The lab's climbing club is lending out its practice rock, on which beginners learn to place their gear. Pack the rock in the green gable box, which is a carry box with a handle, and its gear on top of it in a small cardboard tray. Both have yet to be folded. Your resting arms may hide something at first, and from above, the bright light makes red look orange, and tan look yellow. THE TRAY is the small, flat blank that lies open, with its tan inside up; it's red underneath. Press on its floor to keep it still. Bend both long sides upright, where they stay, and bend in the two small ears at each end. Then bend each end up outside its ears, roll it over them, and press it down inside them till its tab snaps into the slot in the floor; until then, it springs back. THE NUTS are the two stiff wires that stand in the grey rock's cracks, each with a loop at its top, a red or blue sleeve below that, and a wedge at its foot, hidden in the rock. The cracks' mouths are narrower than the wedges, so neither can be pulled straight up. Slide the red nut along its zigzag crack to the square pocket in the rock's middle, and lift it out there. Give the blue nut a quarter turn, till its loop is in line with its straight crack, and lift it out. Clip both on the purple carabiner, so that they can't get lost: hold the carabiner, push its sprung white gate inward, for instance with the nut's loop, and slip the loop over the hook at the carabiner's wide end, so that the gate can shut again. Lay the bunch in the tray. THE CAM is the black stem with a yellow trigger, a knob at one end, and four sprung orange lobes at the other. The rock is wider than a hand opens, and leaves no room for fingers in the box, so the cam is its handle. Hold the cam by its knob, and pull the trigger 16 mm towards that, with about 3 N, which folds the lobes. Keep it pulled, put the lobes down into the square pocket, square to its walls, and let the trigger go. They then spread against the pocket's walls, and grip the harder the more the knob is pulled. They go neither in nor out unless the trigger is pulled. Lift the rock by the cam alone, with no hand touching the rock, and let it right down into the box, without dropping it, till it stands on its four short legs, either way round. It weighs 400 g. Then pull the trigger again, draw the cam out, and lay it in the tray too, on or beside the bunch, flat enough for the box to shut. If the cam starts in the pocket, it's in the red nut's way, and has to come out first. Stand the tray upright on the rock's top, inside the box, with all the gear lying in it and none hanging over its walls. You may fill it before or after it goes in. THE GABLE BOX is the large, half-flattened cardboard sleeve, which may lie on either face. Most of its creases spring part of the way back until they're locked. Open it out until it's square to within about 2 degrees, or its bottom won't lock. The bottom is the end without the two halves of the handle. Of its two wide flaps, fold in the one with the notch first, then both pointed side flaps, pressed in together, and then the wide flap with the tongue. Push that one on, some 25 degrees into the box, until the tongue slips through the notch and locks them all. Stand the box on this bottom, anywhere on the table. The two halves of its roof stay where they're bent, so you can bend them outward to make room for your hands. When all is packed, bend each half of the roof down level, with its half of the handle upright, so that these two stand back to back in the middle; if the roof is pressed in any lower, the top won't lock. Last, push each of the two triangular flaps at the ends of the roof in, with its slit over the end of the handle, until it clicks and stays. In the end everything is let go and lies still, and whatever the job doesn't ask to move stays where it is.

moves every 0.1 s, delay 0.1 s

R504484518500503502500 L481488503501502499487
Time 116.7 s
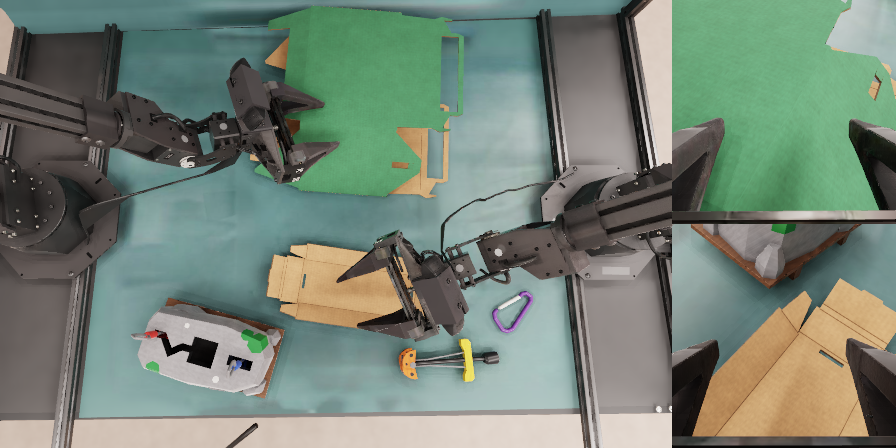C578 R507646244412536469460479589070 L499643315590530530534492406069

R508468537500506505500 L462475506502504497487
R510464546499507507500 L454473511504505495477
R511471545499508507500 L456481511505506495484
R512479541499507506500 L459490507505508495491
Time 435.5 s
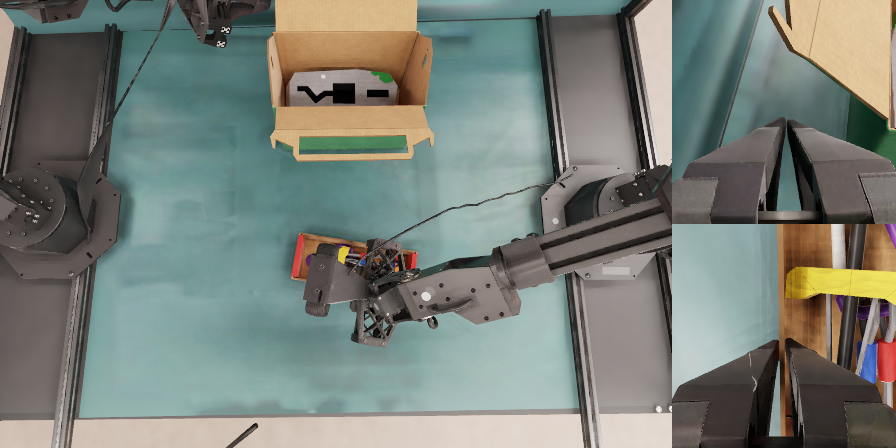C578 R512664250474597505518499598002 L476629358587546518521499402000

R498497499
R498497499
R498497500
R498498500
R498498500
R498498500
R498498500
R498498500
R499498500
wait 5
R499490499
R498481499500500502499
R498462497
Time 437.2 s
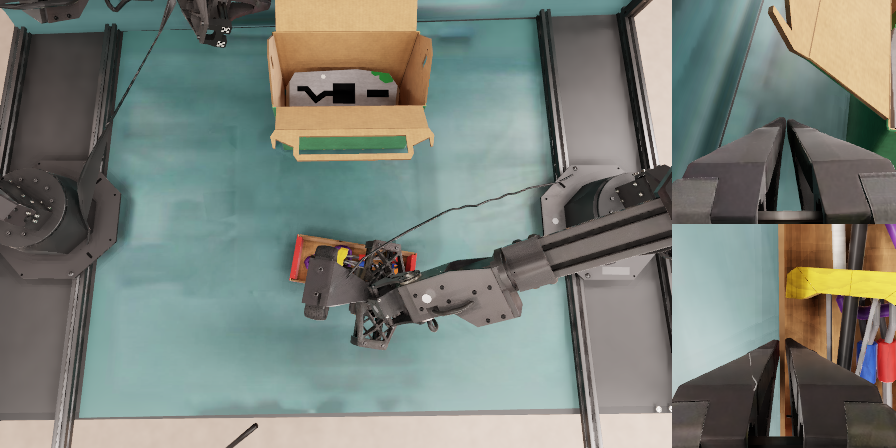C578 R511662249474596505517499599002 L476629358587546518521499402000

R499448496499498501499
R500438494
R500436494499498500499
R501436495500497500499
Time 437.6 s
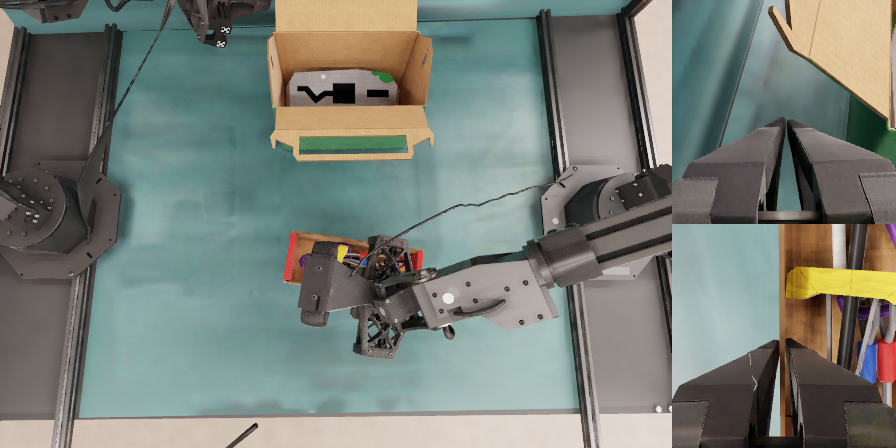C578 R510645248472596504515500599002 L476629358587546518521499402000

R501437495500497500499
R500438504
R499439513499499500499
R499442524500498500499
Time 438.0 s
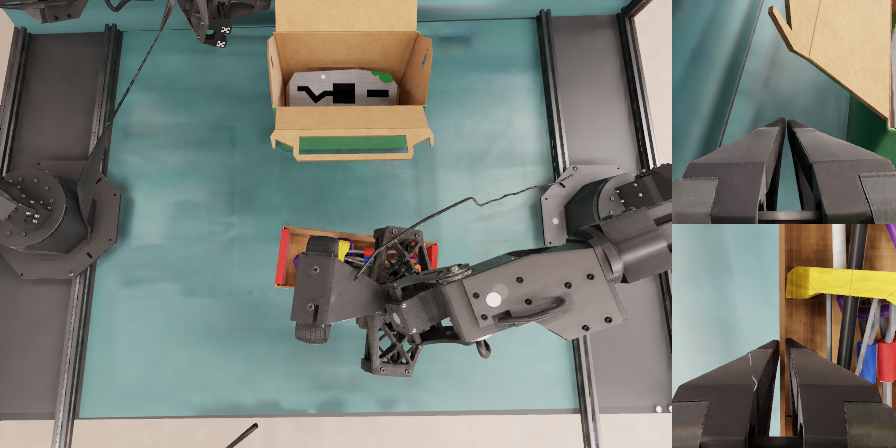C578 R510623247472596503511500599002 L476629358587546518521499402000

R498445533
R498452543500500500499
R499457548499499500499
R498470548
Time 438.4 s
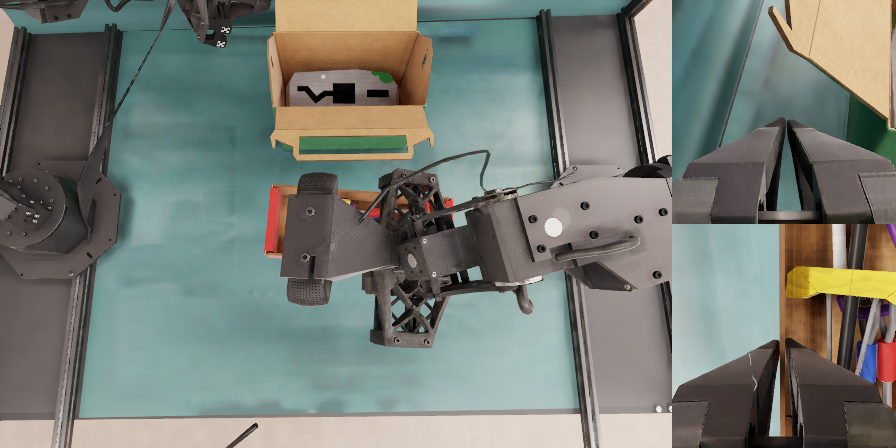C578 R510604258472596502507499600002 L476629358587546518521499402000

R498479546499500500499
R499486541
R498493540499499499499
R497499542
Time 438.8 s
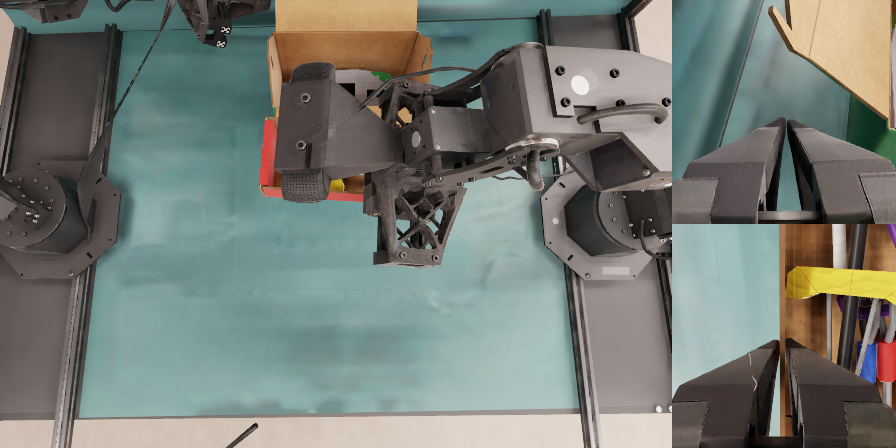C578 R510597273473596502505500600002 L476629358587546518521499402000

R496503544499500498499
R496505544
R496507544499500498499
R495509543
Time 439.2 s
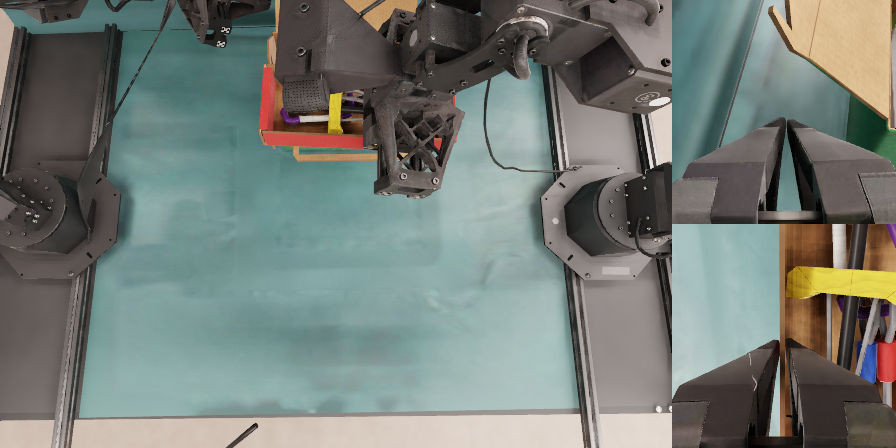C578 R510595288473596501503500600002 L476629358587546518521499402000

R496509544499499498499
R496507544
R497507544
R497508544498500499499
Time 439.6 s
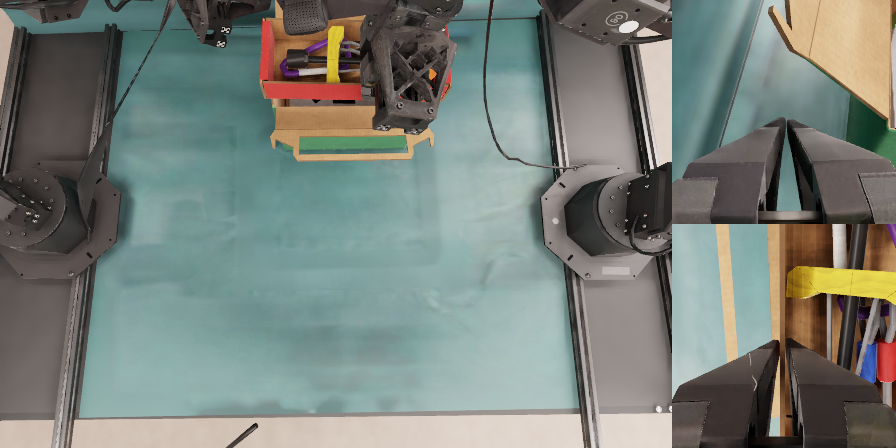C578 R509596303473596501501499600002 L476629358587546518521499402000

R497509542498499499499
R497509538
R497509529
R497514520498500498499
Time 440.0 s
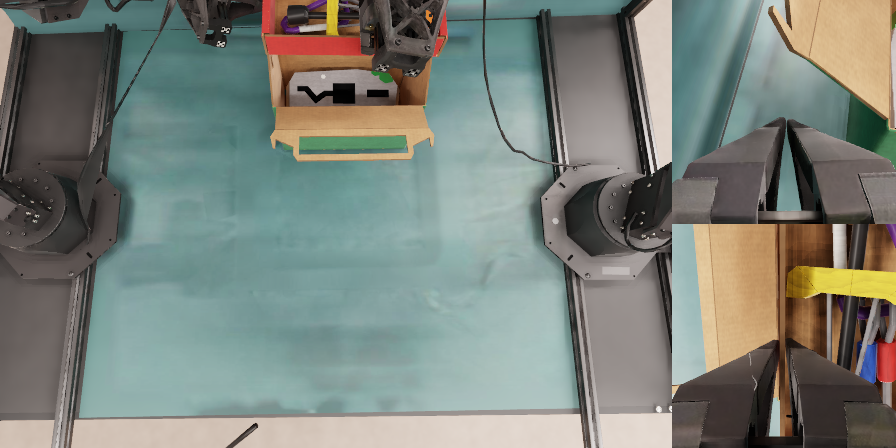C578 R509596317473596500500500600002 L476629358587546518521499402000

R497519513498499499499
R497521511498499499499
R498521508
R499520507
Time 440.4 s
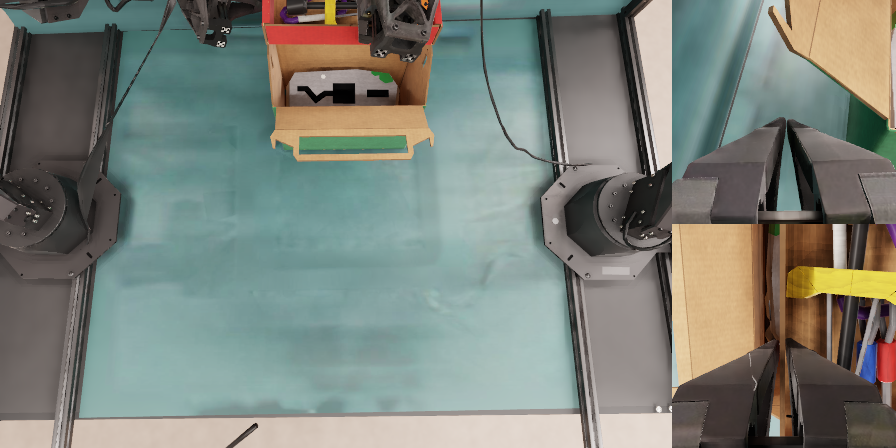C578 R509599321472596500498500600002 L476629358587546518521499402000

R499520507498500498499
R499519506
R499519507
R499516506498500498499
